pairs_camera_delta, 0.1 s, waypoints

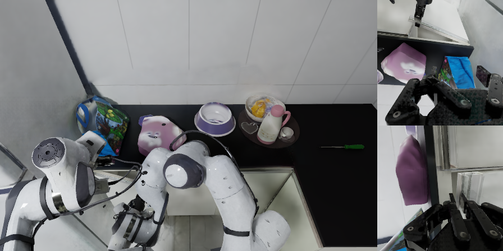R -220 309 1112, 18 -54 82, -5 83 56, 15. L -335 145 800, -9 25 96, -98 14 -12, 75. Camera 1389, 0 -67 -74

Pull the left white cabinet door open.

R: position x=-2 y=+10 z=-13 rotation rx=-0.3 ry=-0.1 rz=-0.3 grip=-3 | L: grip=-51
